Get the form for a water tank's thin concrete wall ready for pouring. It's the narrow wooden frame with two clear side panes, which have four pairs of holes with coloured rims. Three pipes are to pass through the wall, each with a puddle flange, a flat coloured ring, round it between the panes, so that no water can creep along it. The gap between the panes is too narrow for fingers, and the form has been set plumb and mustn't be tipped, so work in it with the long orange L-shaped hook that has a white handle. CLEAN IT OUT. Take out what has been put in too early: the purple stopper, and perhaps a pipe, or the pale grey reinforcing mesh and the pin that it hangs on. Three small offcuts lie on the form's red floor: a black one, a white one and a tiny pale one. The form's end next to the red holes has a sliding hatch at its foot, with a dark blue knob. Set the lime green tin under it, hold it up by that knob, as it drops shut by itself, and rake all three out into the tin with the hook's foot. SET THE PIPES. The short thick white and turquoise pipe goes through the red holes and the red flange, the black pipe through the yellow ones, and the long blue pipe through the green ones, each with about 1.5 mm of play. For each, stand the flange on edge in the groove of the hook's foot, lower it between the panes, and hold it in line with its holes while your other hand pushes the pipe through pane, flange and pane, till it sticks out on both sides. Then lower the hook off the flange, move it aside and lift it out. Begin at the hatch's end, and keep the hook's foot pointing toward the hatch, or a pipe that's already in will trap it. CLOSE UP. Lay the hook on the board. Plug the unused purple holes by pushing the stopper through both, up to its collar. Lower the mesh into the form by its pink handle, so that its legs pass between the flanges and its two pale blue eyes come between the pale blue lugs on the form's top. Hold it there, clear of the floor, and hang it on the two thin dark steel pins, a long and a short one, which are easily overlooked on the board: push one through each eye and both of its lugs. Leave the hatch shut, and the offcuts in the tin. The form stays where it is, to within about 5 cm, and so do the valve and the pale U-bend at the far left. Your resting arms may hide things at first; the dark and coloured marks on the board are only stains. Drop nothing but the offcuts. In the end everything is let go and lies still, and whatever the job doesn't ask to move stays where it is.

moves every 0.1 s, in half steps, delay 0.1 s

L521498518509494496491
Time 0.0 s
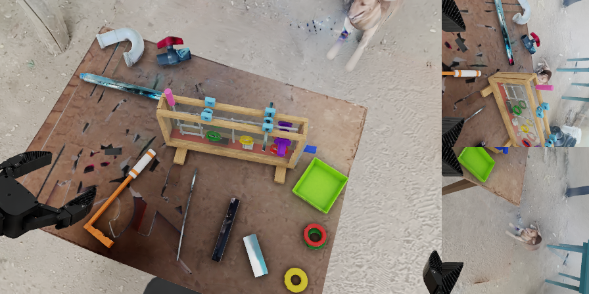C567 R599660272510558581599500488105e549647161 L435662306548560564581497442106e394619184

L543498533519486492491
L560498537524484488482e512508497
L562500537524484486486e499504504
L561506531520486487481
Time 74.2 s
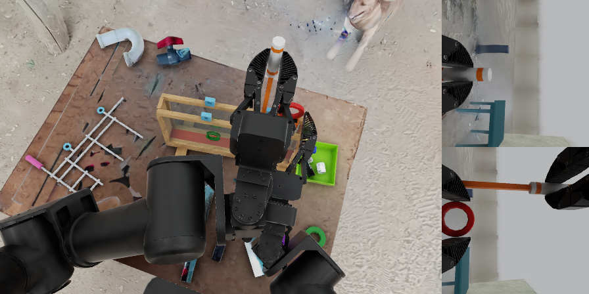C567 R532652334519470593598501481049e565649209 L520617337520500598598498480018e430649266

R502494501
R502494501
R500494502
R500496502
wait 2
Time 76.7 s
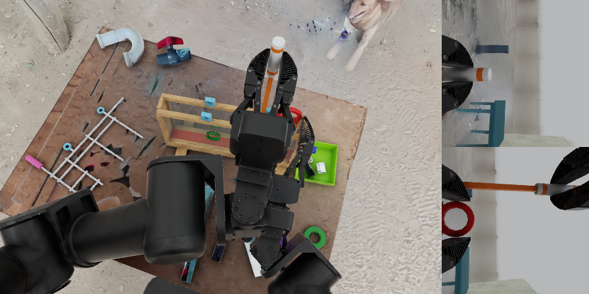C567 R531655333519469593598501481049e563650209 L520618337520500598598499480018e430649266

hold
R500500500500502500514
R500500500500502500513
R500500500500500502512
R500500500500500502505
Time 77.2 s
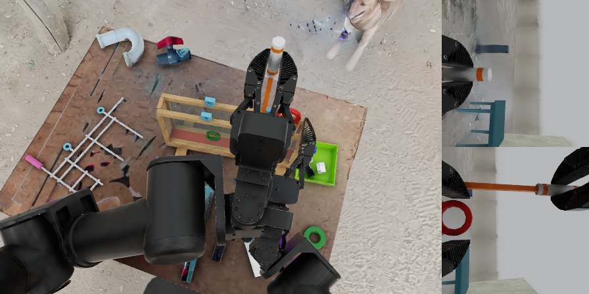C567 R531655333519469593598501480058e563650209 L520618337520500598598499480018e430649266

hold
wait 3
R496508474
R490518447
R485530434491496498500
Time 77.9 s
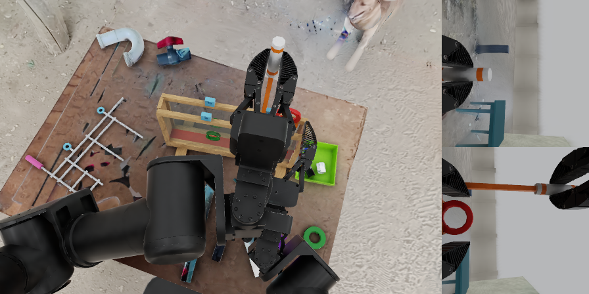C567 R531656330520469593598502479060e564650207 L520618337520500598598499480018e430649266

R485534436483492498500
R490536439475490500500
R488540439471488500500
R487540437469486499500
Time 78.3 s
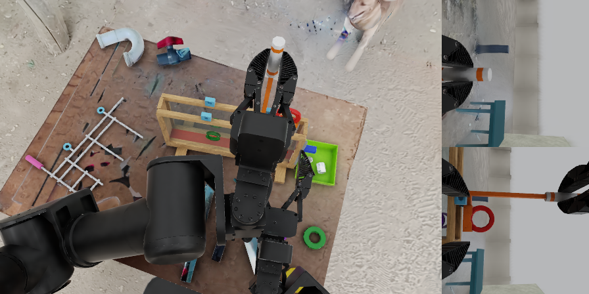C567 R529664318515482597599499484060e570648196 L520618337520500598598499480018e430649266

R488540439469486499500
R488538439469486499500
R486538440469486499500
R488538439467484499496
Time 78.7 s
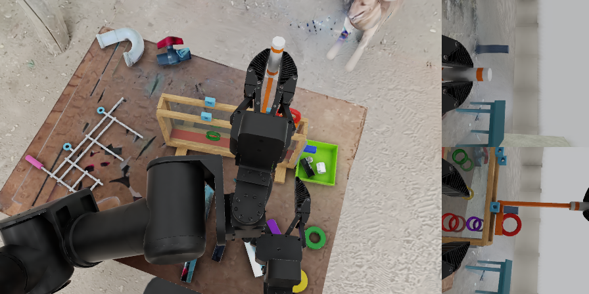C567 R527673307506504600600495494060e580643186 L520617337520500598598498480018e430649266

R488538439469484499500
R490536439469486497495
R488540439469486497500
R488536441469486499500
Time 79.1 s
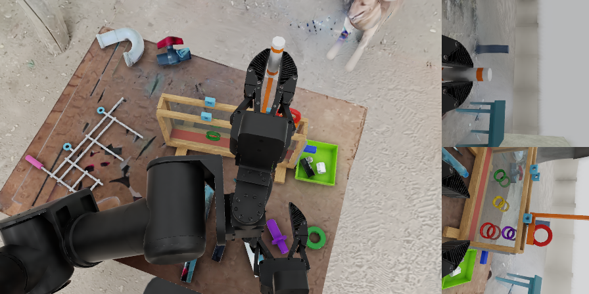C567 R525682295497527596600494505056e589635180 L520617337520500598598498480018e430649266

R488538441469486499500
R488536441469486499500
R491536443469486499500
R492530448473488498500
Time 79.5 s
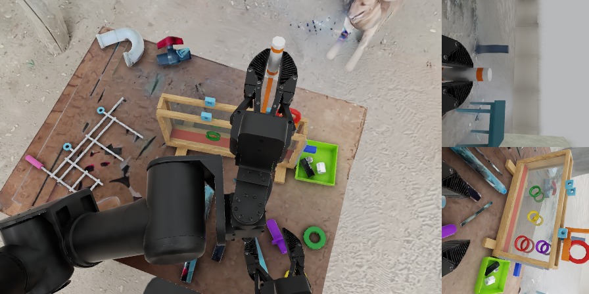C567 R522691282488549586599496516055e594629178 L520617337520500598598498480018e430649266

R494524458479490497500
R494520466483492498500
R498510482490494500500
R497506486492494500495
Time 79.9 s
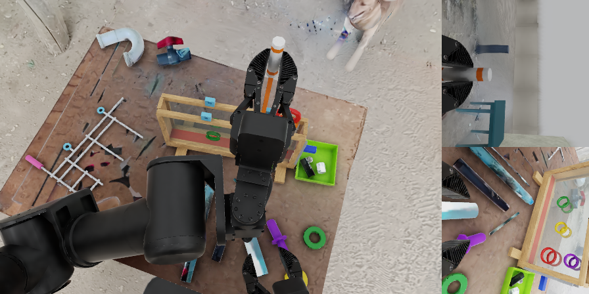C567 R521696274484562577598498522055e597626178 L520617337520500598598498480018e430649266

R499508486491496498495
R499508486492496500500
R502506489494496499500
R503504493496496499500
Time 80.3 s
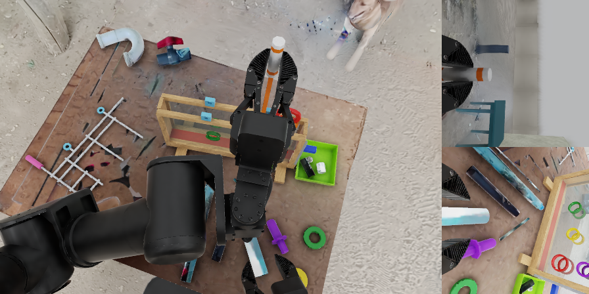C567 R520699270482567572597500525051e598625178 L520617337520500598598498480018e430649266

R501502494496498499500
R501502494496498499500
R501502494496498499500
R501502496496498499500
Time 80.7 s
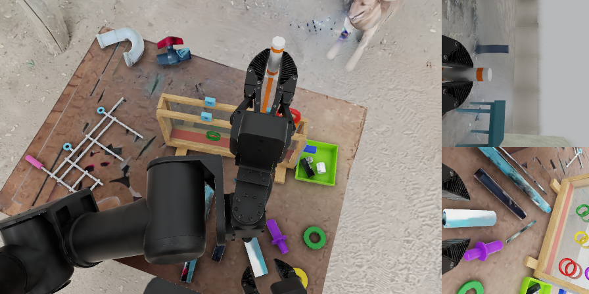C567 R520700268481569569596501526051e598625178 L520617337520500598598498480018e430649266

hold
R503496503
R503496503
R503496503
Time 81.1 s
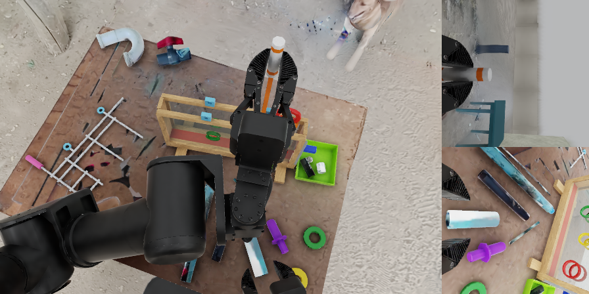C567 R520701267480571568596501527051e598624178 L520617337520500598598498480018e430649266

hold
hold
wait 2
R498510500500500500494 L500518500
R498520500500500500494 L500536500
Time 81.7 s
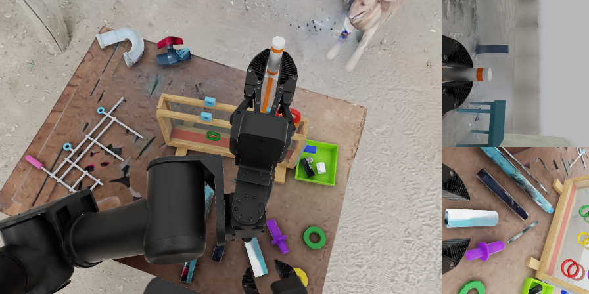C567 R520701268481570568596500527050e598624178 L520617337520500598598498480018e429649266

R498528499500500500491 L500554498
R497530495499500502493 L501556498
R497528495499502502495 L501554498
R497526497 L500554498e487510472
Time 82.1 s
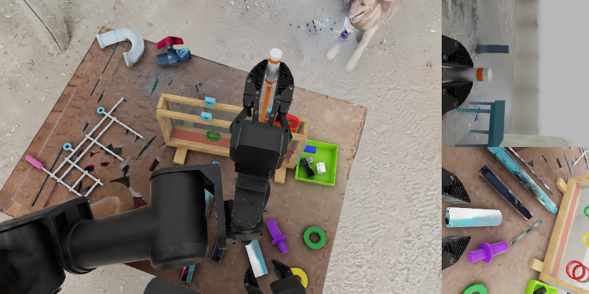C567 R520705268480570569596501527042e597626179 L520626337520500598598498480018e426650263

R495526495 L500554498e489510472
R497526495 L498556499
R497518495 L500554500
R497510495 L500554500
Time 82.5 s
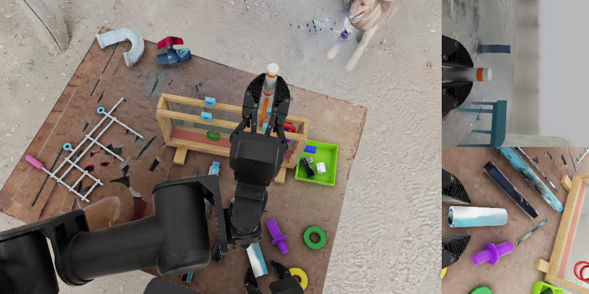C567 R521709268481570569596501526041e596627178 L520635337520500598598498480018e425651259

R495504497500500500460 L501554498
R495504497500500500460 L501552498
R495502497498500500468 L505552497
R497504497498500500471 L507552496
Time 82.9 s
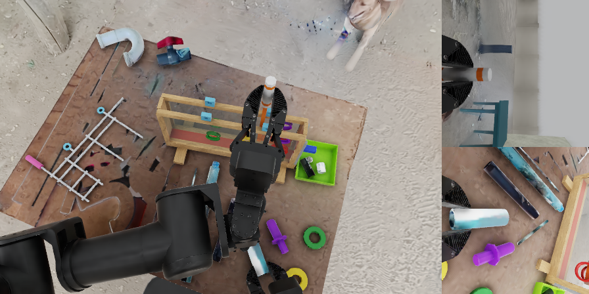C567 R520709268481570569596501526028e596628178 L520644337520500598598498480018e424652257

R497502497500500500471 L505534497
R499502496500498500471 L501516498
R499472502499502504490
R502442508498504509490
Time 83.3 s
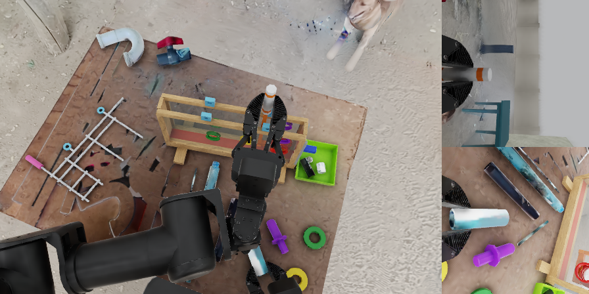C567 R520709267480571568596502526028e596627178 L521649337520500598598498480018e424652256

R504442518504502507490
R510460533504506516490
R509474539500512527490
R518476551503516532490
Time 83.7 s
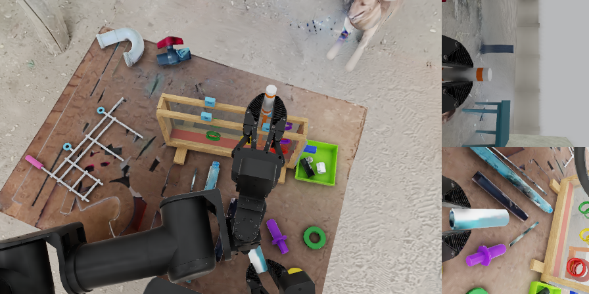C567 R519701270475569568596513523028e598624178 L521649337520500598598498480018e424652256

R518482549501516533490
R517488545499516533490 Le496496509
R515486548502516534490 Le496496509
R515486548502516534490
